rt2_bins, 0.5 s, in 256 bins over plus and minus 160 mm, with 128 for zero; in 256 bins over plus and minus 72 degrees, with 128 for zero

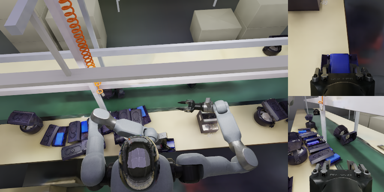R 474 -300 248, 35 85 -40, 92 -39 -2, 47. L 239 -228 42, -3 -56 -83, -100 1 2, 54. Camera -105 -18 1390, 51 -2 -86, -7 -100 -2

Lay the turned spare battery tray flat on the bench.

0 131 126 129 116 112 143 136 131 128 118 128 128 128 145
